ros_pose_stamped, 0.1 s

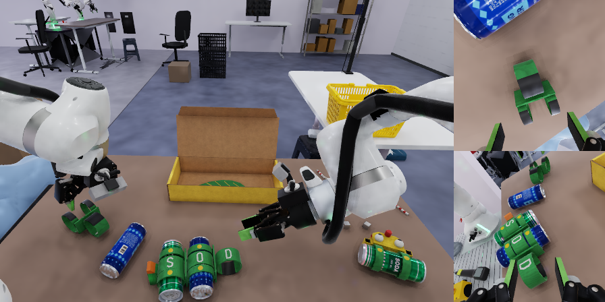R 301 -39 109, -1 89 -46, 91 -18 -37, 55. L 387 383 107, 4 29 -96, -81 57 14, 87. Camera -113 2 595, 84 1 -54, 2 -100 1
right_pose: {position: {x: 0.3008, y: -0.0392, z: 0.1087}, orientation: {x: -0.716, y: -0.468, z: -0.277, w: 0.437}}
right_gripper: {position: 0.0547}
left_pose: {position: {x: 0.3869, y: 0.3832, z: 0.1066}, orientation: {x: -0.450, y: 0.881, z: 0.122, w: 0.084}}
left_gripper: {position: 0.0873}

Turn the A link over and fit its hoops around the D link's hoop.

right_pose: {position: {x: 0.3265, y: -0.0369, z: 0.1297}, orientation: {x: -0.738, y: -0.350, z: -0.189, w: 0.545}}
right_gripper: {position: 0.0542}
left_pose: {position: {x: 0.3949, y: 0.4211, z: 0.1125}, orientation: {x: -0.503, y: 0.854, z: 0.072, w: 0.112}}
left_gripper: {position: 0.0874}
